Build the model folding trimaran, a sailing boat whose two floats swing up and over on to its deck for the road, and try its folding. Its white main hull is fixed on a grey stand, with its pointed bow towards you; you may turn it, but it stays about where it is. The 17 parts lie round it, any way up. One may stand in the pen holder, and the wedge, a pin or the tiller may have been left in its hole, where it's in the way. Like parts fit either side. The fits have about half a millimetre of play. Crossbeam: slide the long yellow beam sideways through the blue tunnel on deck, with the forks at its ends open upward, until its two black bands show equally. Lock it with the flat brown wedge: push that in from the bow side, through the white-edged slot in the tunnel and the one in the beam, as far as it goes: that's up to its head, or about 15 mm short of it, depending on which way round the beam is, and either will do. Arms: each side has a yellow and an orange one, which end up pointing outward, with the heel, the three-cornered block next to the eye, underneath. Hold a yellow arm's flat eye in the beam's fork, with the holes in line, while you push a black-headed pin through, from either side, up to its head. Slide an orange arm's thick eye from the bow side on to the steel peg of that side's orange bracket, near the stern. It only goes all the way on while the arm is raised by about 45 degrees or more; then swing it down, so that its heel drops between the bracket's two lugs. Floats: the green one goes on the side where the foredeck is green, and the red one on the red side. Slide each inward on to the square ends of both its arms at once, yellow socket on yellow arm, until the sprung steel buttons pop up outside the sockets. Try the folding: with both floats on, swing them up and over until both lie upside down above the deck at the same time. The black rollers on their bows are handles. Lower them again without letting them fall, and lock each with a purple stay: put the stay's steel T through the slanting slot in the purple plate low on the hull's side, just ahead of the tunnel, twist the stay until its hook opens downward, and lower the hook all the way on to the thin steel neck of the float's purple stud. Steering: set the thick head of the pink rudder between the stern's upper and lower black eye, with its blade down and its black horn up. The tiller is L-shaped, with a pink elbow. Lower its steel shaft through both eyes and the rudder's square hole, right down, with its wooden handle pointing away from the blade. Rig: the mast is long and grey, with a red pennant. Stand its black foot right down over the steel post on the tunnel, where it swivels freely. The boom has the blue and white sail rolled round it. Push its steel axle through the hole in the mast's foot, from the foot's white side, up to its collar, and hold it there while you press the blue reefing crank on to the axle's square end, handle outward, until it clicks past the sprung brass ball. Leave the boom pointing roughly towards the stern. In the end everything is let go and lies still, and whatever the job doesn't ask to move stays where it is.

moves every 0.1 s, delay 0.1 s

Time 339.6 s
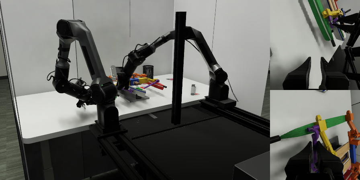C517 R472594559456577545481443580008 L453602527563555555569428493019

R498499501513507506492
R498499501511505505492
R499499501507503503492
R499499500504502502492
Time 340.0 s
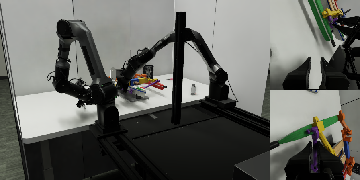C517 R472594559455569556489433573008 L453602527563555555569428493019

hold
hold
hold
hold
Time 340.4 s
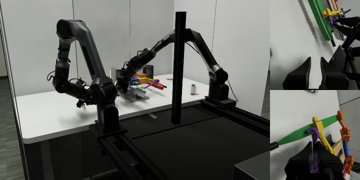C517 R472594560455569557489432573008 L453602527563555555569428493019

hold
R499500500503501501492
R499500499503501501492
R498501499
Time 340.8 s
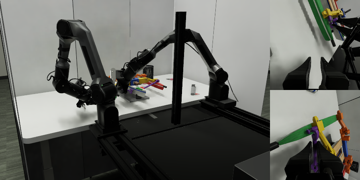C517 R472595560455567560490430571008 L453602527563555555569428493019

R498502499
R497502498
R496502498500500500492
R496504498501500497492
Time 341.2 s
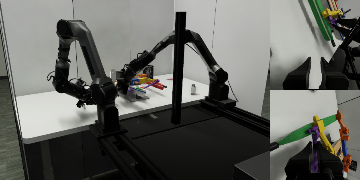C517 R472595560455566560490429570008 L453602527563555555569428493019

R497505498502500495492
R499506498503500493492
R499506498503500493492
R499506498502499494493
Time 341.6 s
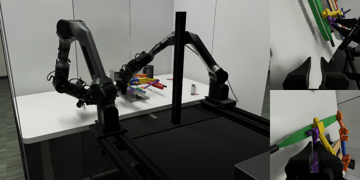C517 R471595559459566563490428568008 L453602527563555555569428493019

R499506499501497495493
R499506498501496496493
R499507498501496496493
R499507498501496496493
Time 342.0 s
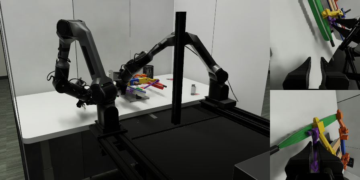C517 R471595559460566564490427568008 L453602527563555555569428493019

R499506498501496496493
R499506498501496496493
R499507498501496496493
R499507499500496496493
R499507499501496496493
R499507498501496496493
R499506497500496496493
R499507498501496496493
R499507498501496496493
R499506498500496496493
R499506499500496496493
R499506498501496496493
R498507497501496496493
R499507498501496496493
R499506499501496496493
R499506499500496496493
R499507498500496496493
R499507498501496496493
R498507498501496496493
R498506498500496496493
R499506498500496496493
R498507497501496496493
R498507497501496496493
R498507498500496496493
R499507498500496496493
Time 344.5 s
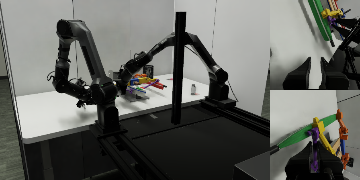C517 R471595559461566565490427568008 L453602527563555555569428493019

R498510498500496496493
R497510497500496497493
R497510497500495497493
R497511497500496497493
R497512497500496497493
R497512497500496497493
R497512496500496497493
R497512496500496497493
R497512497500496497493
R497513497500496497493
R497513497500496497493
R496513496500495497493
R496513496500495496493
R497513496500495496493
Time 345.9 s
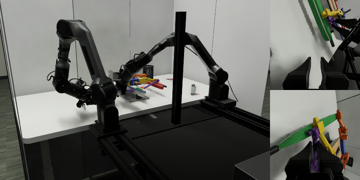C517 R471595559461565565490427567008 L453602527563555555569428493019

R497513497500495496493
R497513497500495496493
R497513497500495496493
R497513497500496496493
R500500500500500500493
hold
R499502499
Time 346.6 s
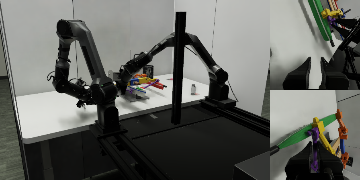C517 R471595559461565565491427567008 L453602527563555555569428493019

R499502499
R499503499
R499502499
R499502499
R499502499
R499502499
R499503499
R499502499
R499502499
R499502499
R499502499
R499502499
R499502499
R500502500
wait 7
R500502499
R500501499
R501501499
R502501499
R502502499
R503502499
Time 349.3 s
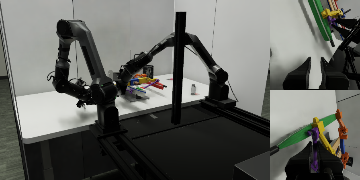C517 R471595559461565565490427567008 L453602527563555555569428493019

R504502499
R504502498
R504502498
R504502499
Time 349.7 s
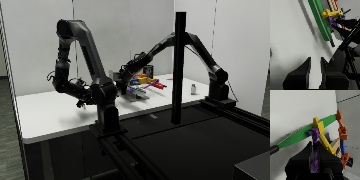C517 R471595559460565565490427567008 L453602527563555555569428493019

R504502498
R504502498
R504502498
R500500500500500500493
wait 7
R501498500498499501493
R502496500497498502493
R503494501496498503493
R503491502495499505493
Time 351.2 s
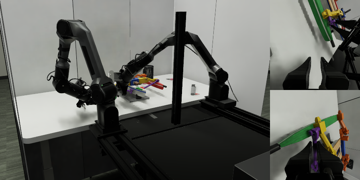C517 R472596559458566562486428568008 L453602527563555555569428493019

R502491501496501505492
R501491500497502504493
R500493501499503503492
R499495501499503503492
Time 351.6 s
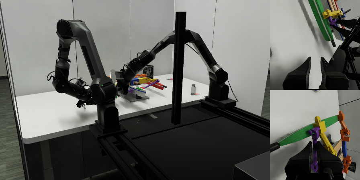C517 R472596559456567559486430570008 L453602527563555555569428493019

R499496500499503503492
R498498500499503503493
R498498500499503503493
R498497500499503503492
R498497500499503503492
R498497500499503503492
R499497500499503503492
R498497500499503503492
R498496500499503503493
R499497500499503503492
R498497500499503503492
R499497500499503503493
R499497500499503503492
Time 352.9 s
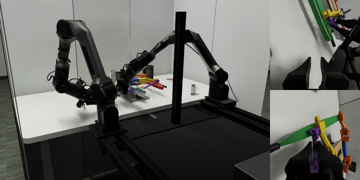C517 R472596559456567560487429570008 L453602527563555555569428493019

R499497500499503503492
R499497500499503503492
R499497500499503503492
R499497500499503503492
R499497500499503503492
R499497500499503502492
R499497500499502502492
R499497500
R499497500
